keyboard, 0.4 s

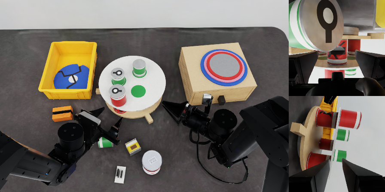R 63 629 342, -83 3 56, -11 -99 -11, 21. L -114 673 329, 50 31 81, -85 0 53, 69. Camera 734, -1 86 51, 100 1 0

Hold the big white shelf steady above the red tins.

R> a10 r2 s1 k2 q3 j3 x1
